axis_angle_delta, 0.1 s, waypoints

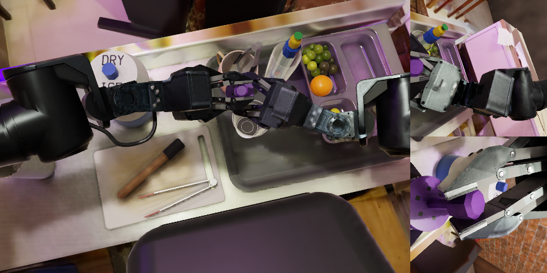R 367 -92 197, 61 69 -39, 79 -52 32, 42. L 337 -87 281, 4 -91 -41, -94 10 -31, 22. Camera 152 15 821, 22 -4 -98, -20 -98 0

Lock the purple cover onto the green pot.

right position: 0.2 0.1 0.2; rotation: -0.23 -0.96 0.15 0.2; gripper: 2.4
left position: 0.1 -0.1 -0.1; rotation: 0.36 -0.11 -0.93 13.3; gripper: 0.6
